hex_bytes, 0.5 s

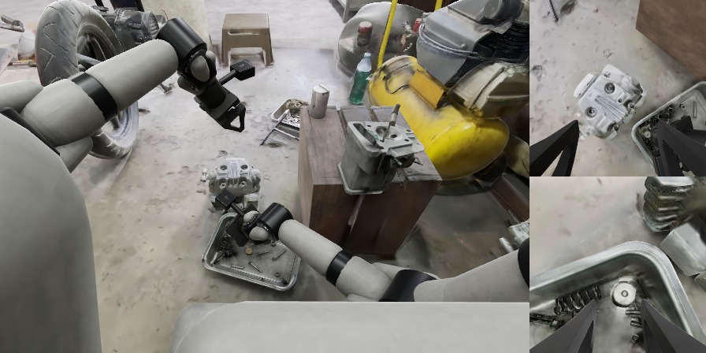R -94 664 411, -50 78 38, 61 0 79, 35. L -82 384 544, 33 90 29, 63 2 -77, 63. Base. Camera 723, 0 73 68, 100 1 0

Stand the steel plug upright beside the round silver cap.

80B81E8C87FA8377F699E5A06FF7F379170A8E9497800800804
